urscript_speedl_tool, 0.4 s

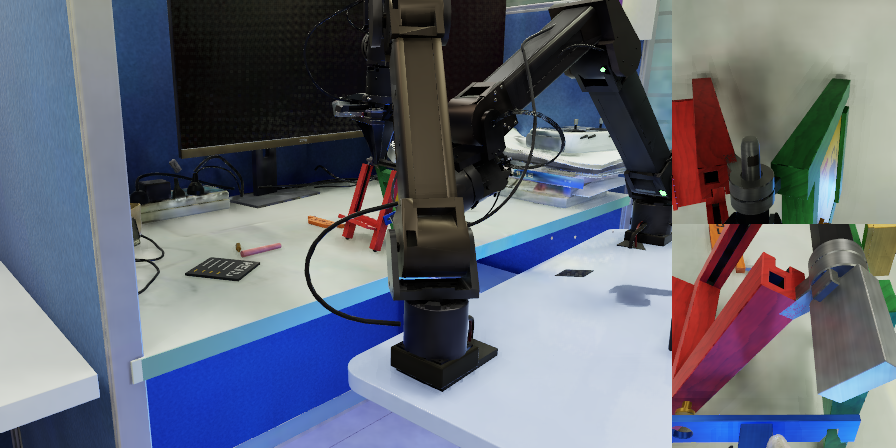R 122 194 812, -37 45 82, 82 -25 51, 11. L 74 123 908, -5 100 6, 85 1 52, 11. Camera 267, 0 26 97, 100 0 0

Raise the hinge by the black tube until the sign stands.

speedl(in_tool([0.003, 0.003, 0.002, 0.00, 0.00, 0.00]), a=5) # right
rq_move(255) # right
speedl(in_tool([0.000, 0.000, -0.002, 0.00, 0.00, 0.00]), a=5) # left
rq_move(255) # left
